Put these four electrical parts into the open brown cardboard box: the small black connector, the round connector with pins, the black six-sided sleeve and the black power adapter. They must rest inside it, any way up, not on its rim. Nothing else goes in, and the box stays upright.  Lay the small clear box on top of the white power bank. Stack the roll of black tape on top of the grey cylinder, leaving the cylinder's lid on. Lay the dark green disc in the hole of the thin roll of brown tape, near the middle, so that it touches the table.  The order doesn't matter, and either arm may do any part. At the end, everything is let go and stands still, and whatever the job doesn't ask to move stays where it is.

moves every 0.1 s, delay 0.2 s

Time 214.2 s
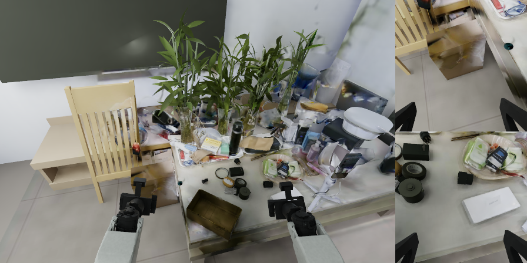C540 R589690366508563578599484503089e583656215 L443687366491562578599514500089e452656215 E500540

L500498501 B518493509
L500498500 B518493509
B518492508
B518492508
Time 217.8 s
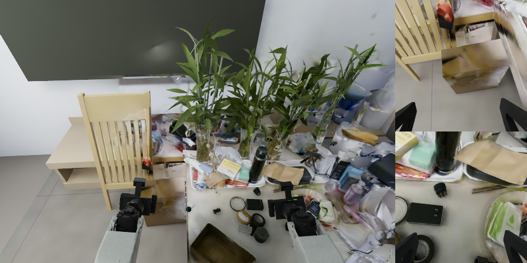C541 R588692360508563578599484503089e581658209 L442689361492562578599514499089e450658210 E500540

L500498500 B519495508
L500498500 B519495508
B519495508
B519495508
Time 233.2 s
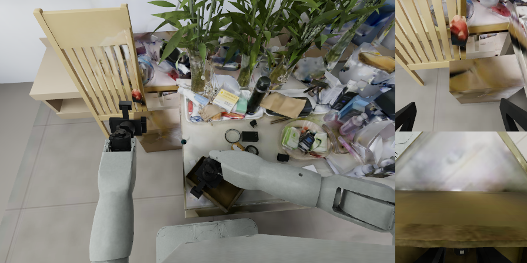C564 R507724295489598484419501559030e605636258 L428682355485562577599514508089e449652205 E494563

R499498500
R500498500
hold
hold
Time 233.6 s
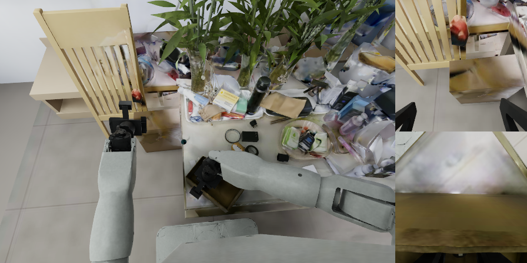C564 R506723294489598484419501559030e606635258 L428682355485562577599514508089e449652205 E494563

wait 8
R500482500
R500467500
R505449508
R515440521501499501500
R530452542504491500505
R541470553506482499505
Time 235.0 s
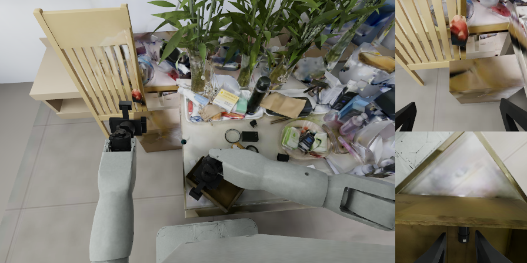C564 R507708294489598482418501557030e610632261 L428682355485562577599514508089e449652205 E494563

R547486558505481499508
R549494558505483498506
R548498557505484498508
R546498556505483499506
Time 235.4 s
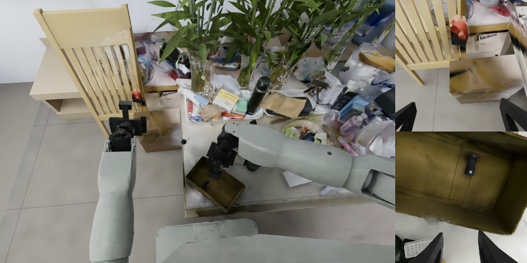C564 R524700315493599486405498532038e619622269 L428682355485562577599514508089e449652205 E494563

R546497557505483499508
R548496557505484498505
R548496557505484499507 L500498500
R547496557505483499506
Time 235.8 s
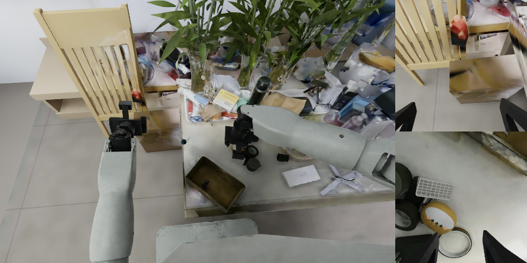C564 R544701339497600492400497503048e623613276 L428682355485562577599514508089e449652205 E494563

R548496556504483498508
R547495556504484498506
R541501551504485499507e500457535
R541505552505484499505e495453539
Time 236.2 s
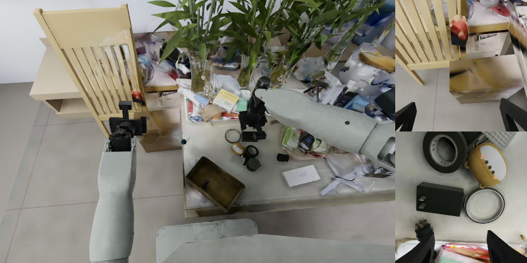C564 R559702356500600496402499481056e625607282 L428682355485562577599514508089e449652205 E494563

R533512546505487499500e488468532
R529519540504492499500e482483525
R515518527503497499500e481496515
R499513513
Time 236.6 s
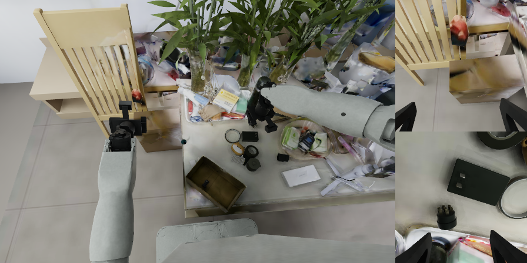C564 R572709369501600500405501467060e622599290 L428682355485562577599514508089e449652205 E494563

R492512500
R495512498
R499507498
hold
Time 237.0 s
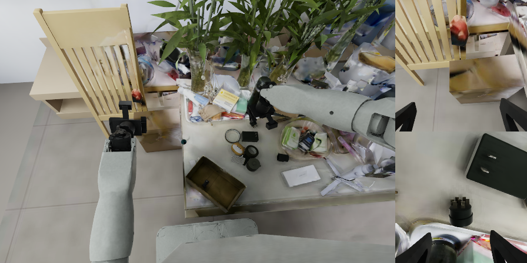C564 R570714370501600501406501467060e618599292 L428682355485562577599514508089e449652205 E494563

hold
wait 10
R501506500499494500500
R501514500499489500500
R501519501500493499500
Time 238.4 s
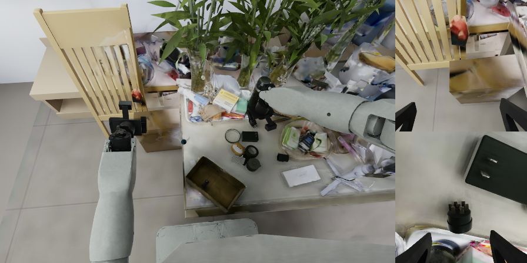C564 R572717370500600500407500462060e616601293 L428682355485562577599514508089e449652205 E494563

R495518503
R494515502e486515496
R496513500e488515494
R498510494499500500494
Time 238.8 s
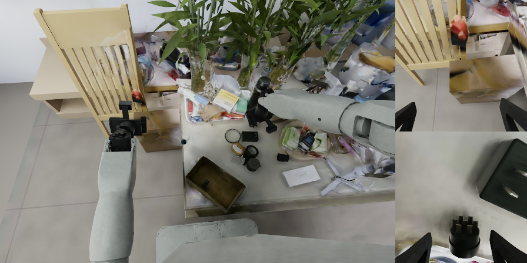C564 R571723372500600502409501459060e612604293 L428682355485562577599514508089e449652205 E494563

R500504495499500500494
R499499499500499500488
R499498500500499500488
R499497501500500500488
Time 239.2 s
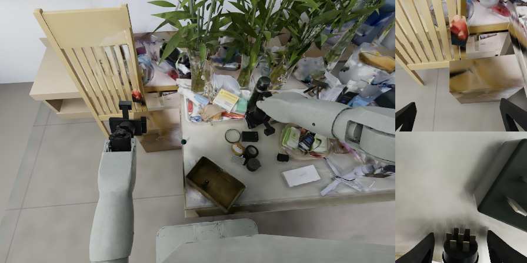C564 R572727370501600500409501459050e610607292 L428682355485562577599514508089e449652205 E494563

R499496501500500500488
R499497501500500500488
R499497501500500500488
R499497501500500500488
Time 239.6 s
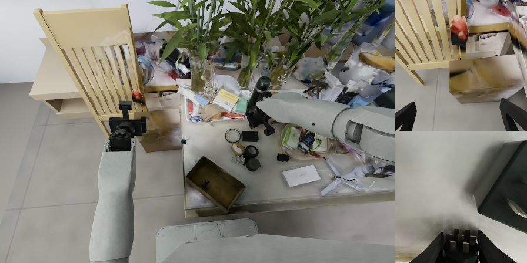C564 R571727370500600500409501458033e610607292 L428682355485562577599514508089e449652205 E494563

R499497501500500500494
R499498500500500500494
R499486500500500500494
R500475500500500500504
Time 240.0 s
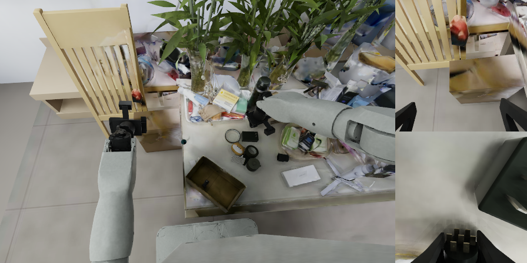C564 R571726370500600500409500459033e611606292 L428682355485562577599514508089e449652205 E494563

R499466501
R507463504
R508477503
R506491501
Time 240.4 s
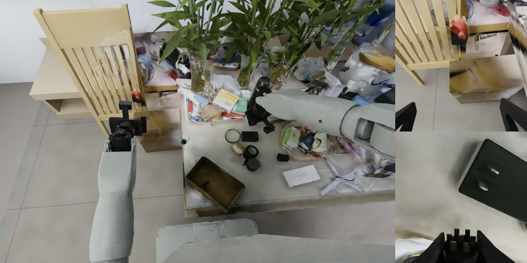C564 R569716370500600500409500458033e615603292 L428682355485562577599514508089e449652205 E494563

R503498499
R500500498
R500500498
R500500498
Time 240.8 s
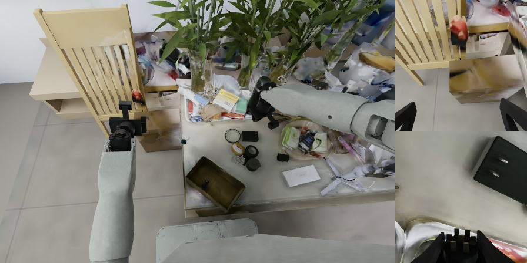C564 R571713371500600501409501459033e618601292 L428682355485562577599514508089e449652205 E494563

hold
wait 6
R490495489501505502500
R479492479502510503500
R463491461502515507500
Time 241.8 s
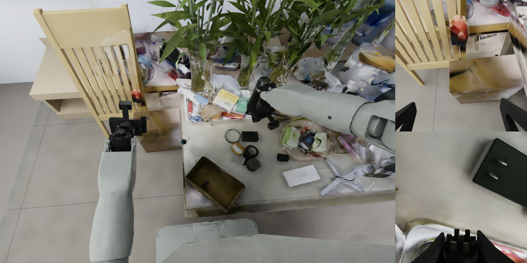C564 R570713370501600502408502461033e620602290 L428682355485562577599514508089e449652205 E494563

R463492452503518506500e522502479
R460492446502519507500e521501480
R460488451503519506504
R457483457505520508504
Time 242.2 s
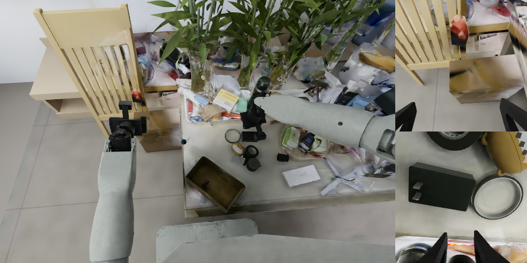C564 R553710353493600506401494485026e625605282 L428682355485562577599514508089e449652205 E494563

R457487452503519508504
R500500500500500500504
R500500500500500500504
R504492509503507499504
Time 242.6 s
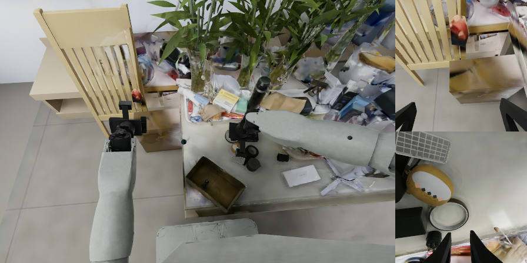C564 R537706338485598511401485501017e629608277 L428682355485562577599514508089e449652205 E494563

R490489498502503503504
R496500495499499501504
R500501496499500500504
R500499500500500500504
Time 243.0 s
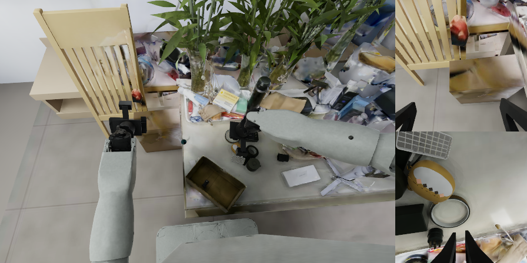C564 R540704342487598515401486507006e629608276 L428682355485562577599514508089e449652205 E494563

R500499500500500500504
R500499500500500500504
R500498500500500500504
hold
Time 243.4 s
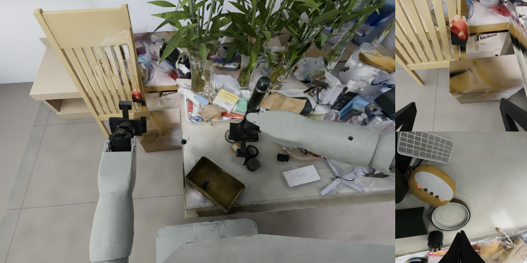C564 R540704342487598515401486507000e628608277 L428682355485562577599514508089e449652205 E494563

hold
R507499516497500497520
R515499532495500495520
R522497553493501493540
R524494564492501492532
R517500555495501494530
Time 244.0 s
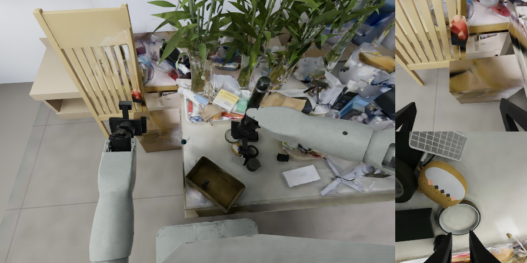C564 R548707352495600504400495507038e622608282 L428682355485562577599514508089e449652205 E494563

R507508537497500496516
R501516514498500498507
R498521501
R498517497
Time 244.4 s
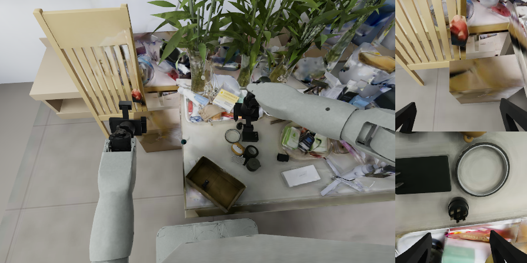C564 R551710367500600500400500509060e613608289 L428682355485562577599514508089e449652205 E494563

R502512498
R502505500e498496503
Re500495503
R500497502
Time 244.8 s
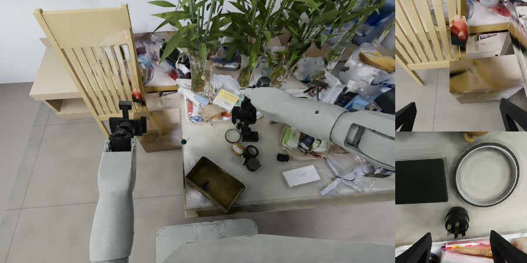C564 R552716364501600499400501508060e610609290 L428682355485562577599514508089e449652205 E494563

R498494505
R499495504
R500496502
R500496502
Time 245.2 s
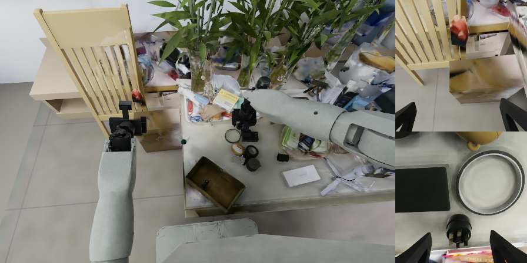C564 R552716364501600499400501508060e610609290 L428682355485562577599514508089e449652205 E494563

R500497502
R500497501
R500498500
hold
hold
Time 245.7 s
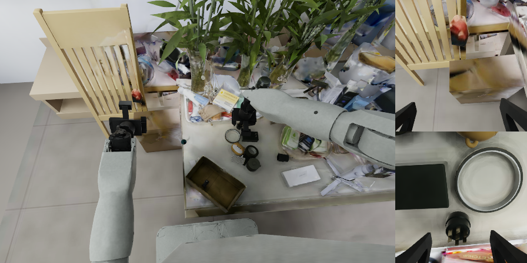C564 R552716365500600500400500509060e608610291 L428682355485562577599514508089e449652205 E494563

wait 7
R502507505
R504516510
R503519507
R498519500
R497516497
R498514495
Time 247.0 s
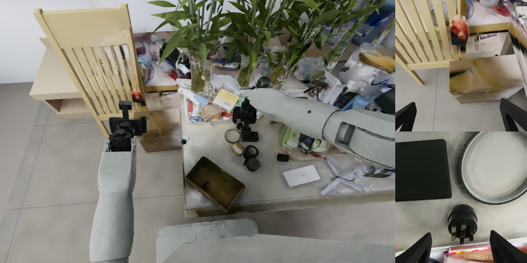C564 R553721370500600501400500510060e605611291 L428682355485562577599514508089e449652205 E494563

R500508496499499500492
R501503497500499500492
R501500498500499500485
R501500497499500499485
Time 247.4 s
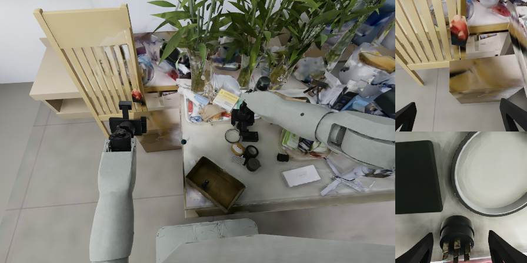C564 R552725369500600501400500509050e602612291 L428682355485562577599514508089e449652205 E494563

R501501497499500499485
R500500498500499500485
R500500498500499500485
R501500498500500500485
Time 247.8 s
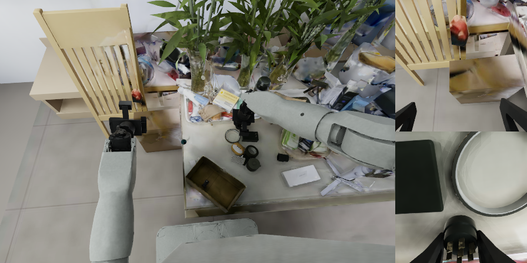C564 R552725369500600501400500509033e602612291 L428682355485562577599514508089e449652205 E494563

R501500498500500500492
R501500498499500500492
R500488498499500500492
R500476498
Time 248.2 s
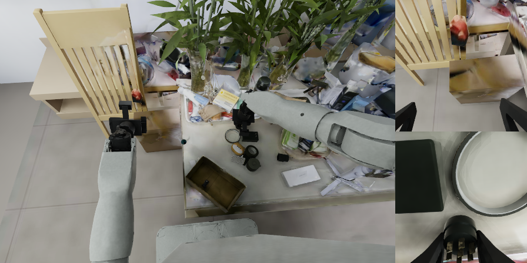C564 R552725369500600501400500509033e603612291 L428682355485562577599514508089e449652205 E494563

R499466501e522480505
R505463506e523478505
R506469513
R502482511
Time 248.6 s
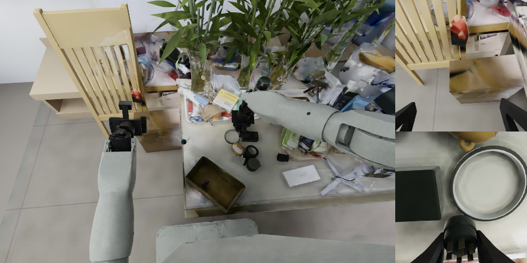C564 R551718365500600497400500507033e607609291 L428682355485562577599514508089e449652205 E494563

R500493505
R500496503
R499496502
R499496502
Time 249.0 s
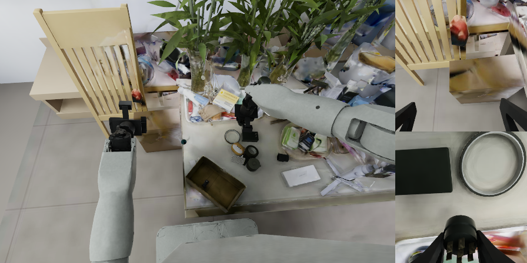C564 R553713368500600500400500508033e611607292 L428682355485562577599514508089e449652205 E494563

R499496502
R499496502
R500497502
R500498501
R500498501
R500498500
R499498500
hold
R500498501
R500498500
R500498500
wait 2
R491495488501504501490
R483491476501508503490
R470488458501511507490
R470489449501514507490
R470488444501515508490
R468488444501515508490
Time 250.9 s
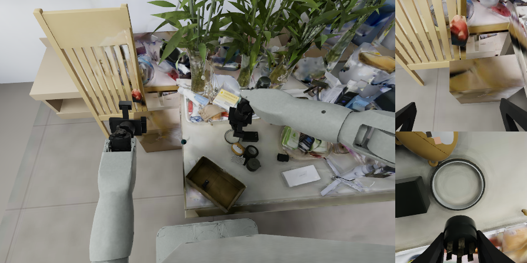C564 R539708353491600505404491527033e617609286 L428682355485562577599514508089e449652205 E494563

R466487444500515508490
R466486444500515507490
R465486445501515507490
R464486445501515508490
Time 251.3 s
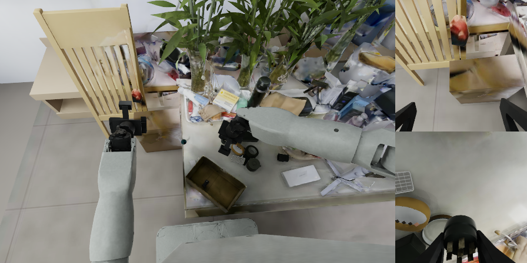C564 R524702333483598510415480548033e622614276 L428682355485562577599514508089e449652205 E494563

R464488444501516509490e501521470
R464490444501517509490e498524468
R467512448501514507490
R469531451500510506490
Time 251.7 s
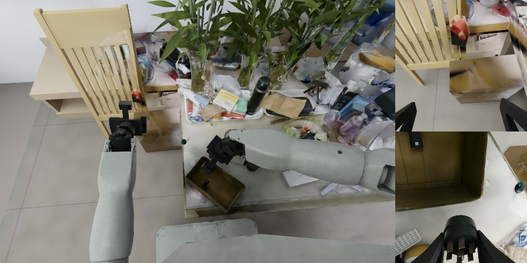C564 R513698317477596518430471565033e622620268 L428682355485562577599514508089e449652205 E494563

R481542469499505503490
R493543484
R499534497
R501525504
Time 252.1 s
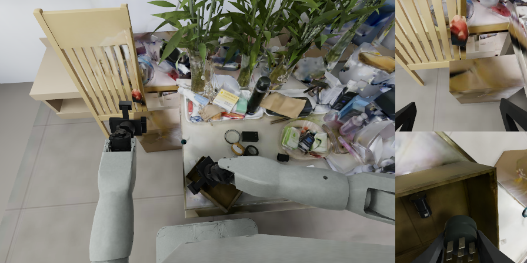C564 R504715302473594519437468571033e617629259 L428682355485562577599514508089e449652205 E494563

R499518502
R498514500
R498507498500500501514 L500498500
R498501498500500501510
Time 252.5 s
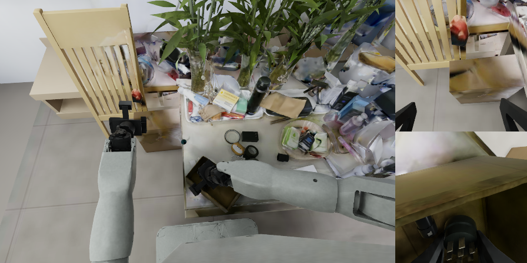C564 R505722304474594521438467571034e615632257 L428682355485562577599514508089e449652205 E494563

R499499498499499500506
hold
L500498500
hold
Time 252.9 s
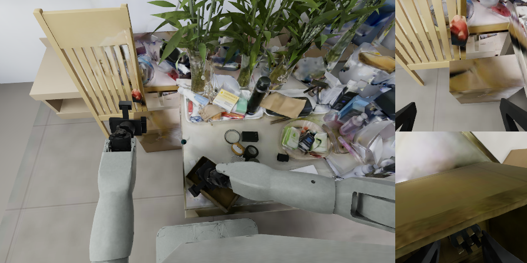C564 R504722303473594520437467570042e614632257 L428682355485562577599514508089e449652205 E494563

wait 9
L500498500
hold
hold
hold
R500482501
R500465500
R505443508
R514432517
R535449534499511498504
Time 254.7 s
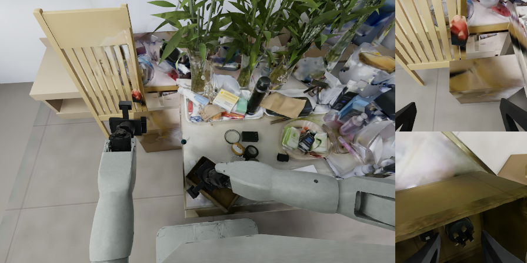C564 R503712301472595517436469570042e617629259 L428682355485562577599514508089e449652205 E494563

R549470545495521495500
R558493548493523493507 L500498500
R558504546493520494506
R559509545493519494507 L500498500
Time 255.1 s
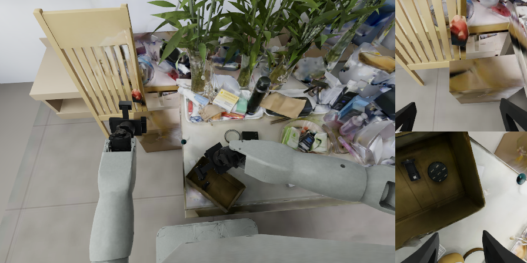C564 R518696317480597517453475585047e625622262 L428682355485562577599514508089e449652205 E494563

R559509545493520494505e505494500 L500498501
R559506549494520494507e501496503 L500498500
R557508547493520494505
R553509541492519494507
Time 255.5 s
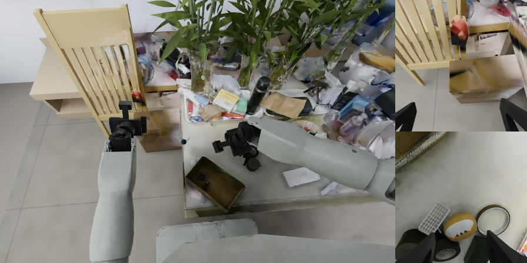C564 R541700336491599511477487596055e627620263 L428682355485562577599514508089e449652205 E494563

R550507541493518495505 L500498500
R534509533497513497500 L500498501
R520514525499509498500 L501498500
R507518509499504499500
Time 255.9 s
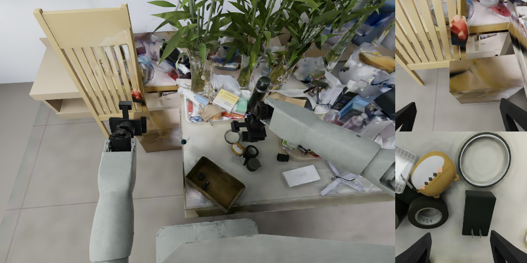C564 R563705352500600501502499600061e625619267 L428682355485562577599514508089e449652205 E494563

R498520500
R497516498 L500498501
R498512498 L500498501
R500506498
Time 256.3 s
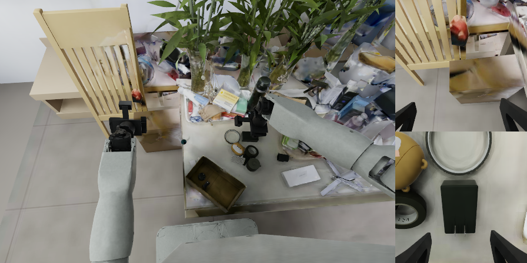C564 R564712353500600500504500600061e622621268 L428682355485562577599514508089e449652205 E494563

Re497503496
Re498502496
hold
hold
